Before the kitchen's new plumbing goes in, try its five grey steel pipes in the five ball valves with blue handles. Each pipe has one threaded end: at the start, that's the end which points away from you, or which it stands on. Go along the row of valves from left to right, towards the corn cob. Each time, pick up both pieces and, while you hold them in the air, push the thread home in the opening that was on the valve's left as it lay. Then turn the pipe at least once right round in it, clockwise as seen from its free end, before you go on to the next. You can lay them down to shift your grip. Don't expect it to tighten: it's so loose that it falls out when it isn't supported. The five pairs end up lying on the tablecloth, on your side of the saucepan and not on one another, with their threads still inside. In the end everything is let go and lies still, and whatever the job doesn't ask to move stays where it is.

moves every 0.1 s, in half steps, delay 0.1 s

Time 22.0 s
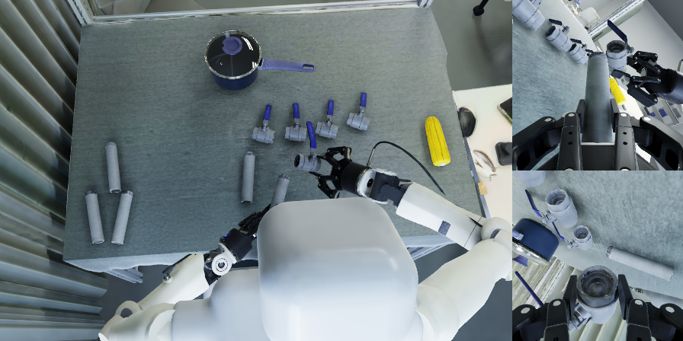C571 R533789358433555550477548415043e618735290 L509797330571511570460587528033e426762250

R501450510525490514490 L495464508486504463490
R503452510525492512490 L495464510486506465490
R503450510525490512490 L495458512486506465490
R503448510525490512490 L497456510484504467490
R505448512525492510490 L497454510484506467490
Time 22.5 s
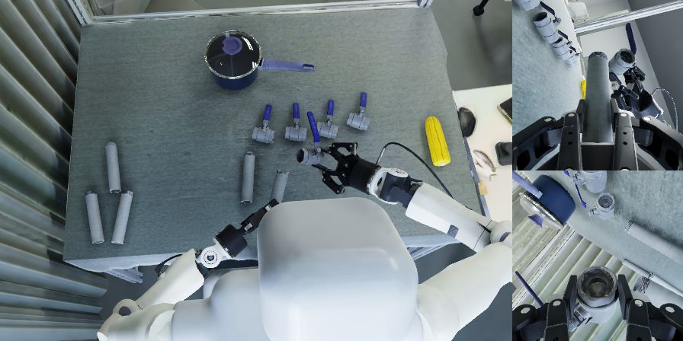C571 R534778360423536552479563425043e621732288 L509790330575498566491599512033e425762251

R505448512525494510490 L497452510484506465490
R503446514527494512490 L495450512482506467490
R505446514527494510490 L495450510482506469490
R505444514527494510490 L495448512482506469490
R505442514527494510490 L495448510482508469490
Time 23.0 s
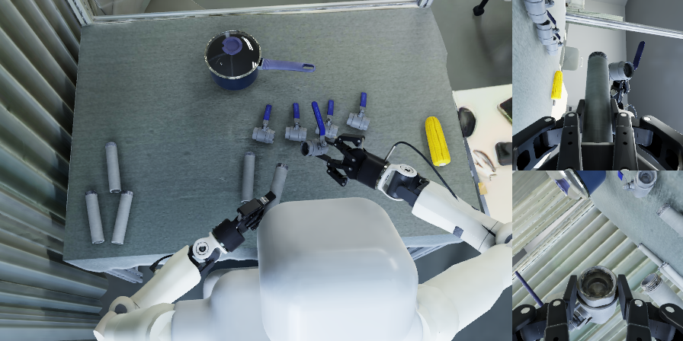C571 R535766362417517553478577440043e622731287 L508779331577488563522597492033e423761252

R505442514528496508490 L495444510482508469490
R505440514528496508490 L495444512480506469490
R505438514528496508490 L495442512480506469490
R505438516528498508490 L495440512480506469490
R503438516528500508490 L495438512480506471490
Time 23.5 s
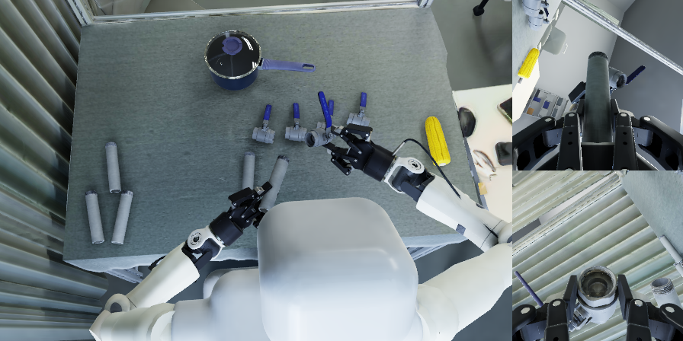C571 R536753365414500552475587458043e622730288 L507767333575479562547583470033e422760253

R503440514528500508490 L495438512480508471490
R503440512530498508490 L493436514480506469490
R503440512528498508490 L493436514480506469490
R501438514528500508490 L495436512478506471490
R501436514528502506490 L495436514478506471490
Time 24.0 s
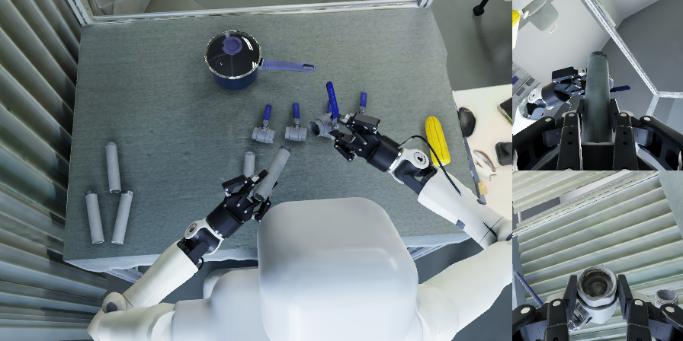C571 R537740368415483549470593480043e622730289 L506753336572474564565558450033e421759254

R501438512528502506490 L495434514480506469490
R503438512530502506490 L495434514480504469490
R501440512530504506490 L495432514480504471490
R501438512528504506490 L495432514480504471490
R501438510528504504490 L495432514480504469490
